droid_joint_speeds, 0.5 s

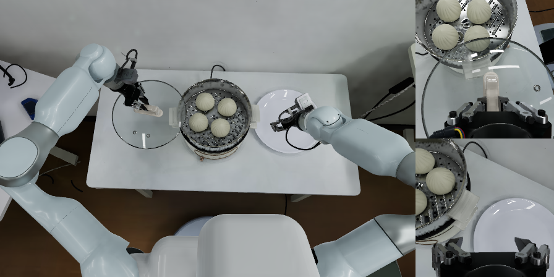R joints 71 41 -127 107 116 -27 6, 525 -241 251, 39 22 -89, 49 -87 0, 90. L joints -51 -44 95 -72 -39 5 76, 542 258 302, -6 -30 -95, -98 18 0, 20. Camera 76 22 1345, 32 1 -95, 2 -100 -1

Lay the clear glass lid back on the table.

[0.05, 0.09, -0.11, 0.00, 0.06, 0.09, -0.05, 0.00, -0.04, 0.15, 0.16, 0.15, 0.02, -0.31, 0.06, 1.00]
